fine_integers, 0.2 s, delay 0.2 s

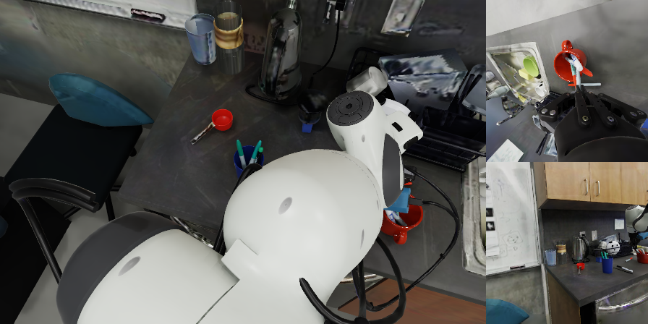R 450 -204 127, 21 -43 -88, 11 90 -41, 9. Camera 14 -17 836, 47 17 -86, 31 -95 -2
44992,-20375,12653,847,28383,-6351,893

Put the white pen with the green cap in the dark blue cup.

47613,-18628,18738,806,28402,-6308,34
